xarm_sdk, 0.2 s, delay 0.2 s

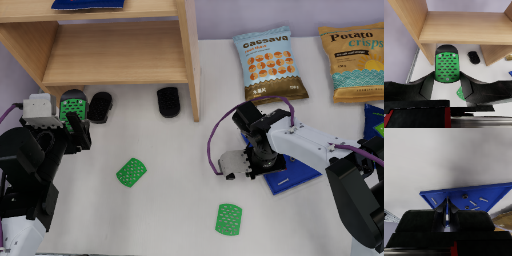R 295 -152 18, -1 0 -100, 97 25 -1, 3. L 333 334 211, 96 3 -28, 3 -100 1, 65. Camera -14 -12 852, 46 9 -88, 4 -100 -8
right.set_servo_cartesian([295.1, -151.8, 17.7, -179.2, 0.0, 104.4])
right.set_gripper_position(27)
left.set_servo_cartesian([332.9, 334.5, 211.5, 177.2, -73.6, 4.5])
left.set_gripper_position(634)

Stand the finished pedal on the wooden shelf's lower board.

right.set_servo_cartesian([290.4, -150.4, 18.4, -179.2, 0.0, 106.3])
right.set_gripper_position(0)
left.set_servo_cartesian([345.5, 339.4, 252.5, 179.6, -80.2, 2.4])
left.set_gripper_position(235)
